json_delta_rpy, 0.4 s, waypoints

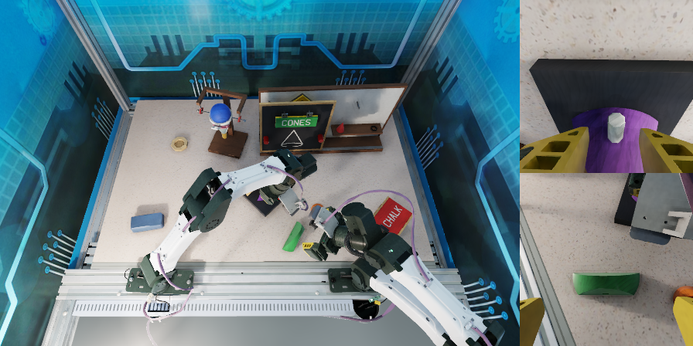R 121 -157 122, 37 65 -66, 87 -49 0, 92. L 280 -42 56, 19 18 -97, -70 71 -1, 36. Camera -158 -4 961, 50 0 -87, -1 -100 -1

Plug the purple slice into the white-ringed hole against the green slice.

{"right": {"position": {"x": 0.2, "y": -0.1, "z": 0.2}, "rotation": {"roll": -0.1, "pitch": 0.1, "yaw": 0.0}, "grip": 1.00}, "left": {"position": {"x": 2.2, "y": 4.6, "z": -14.7}, "rotation": {"roll": 0.1, "pitch": -0.3, "yaw": -0.1}, "grip": 0.37}}
